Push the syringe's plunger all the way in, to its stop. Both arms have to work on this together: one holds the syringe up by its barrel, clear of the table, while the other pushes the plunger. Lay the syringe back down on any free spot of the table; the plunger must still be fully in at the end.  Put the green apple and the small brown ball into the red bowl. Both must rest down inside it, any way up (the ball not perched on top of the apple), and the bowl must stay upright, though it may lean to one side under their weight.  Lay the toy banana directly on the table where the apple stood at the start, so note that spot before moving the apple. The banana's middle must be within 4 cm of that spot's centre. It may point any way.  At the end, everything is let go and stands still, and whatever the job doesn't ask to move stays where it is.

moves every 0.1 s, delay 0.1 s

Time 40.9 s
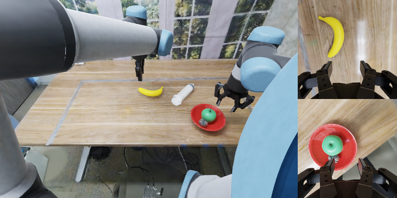C547 R579617345500600500576500435047 L488617399500600500491500400054

hold
hold
hold
hold
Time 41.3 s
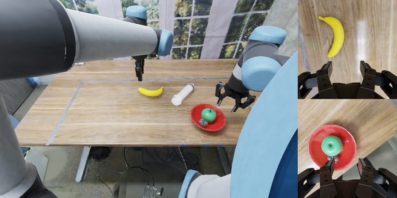C547 R579617346500600500576500435047 L488617399500600500491500400054

hold
hold
hold
hold
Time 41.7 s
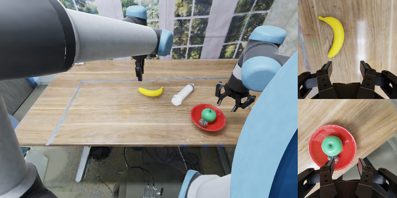C547 R579617346500600500576500435047 L488617399500600500491500400054

hold
hold
hold
hold
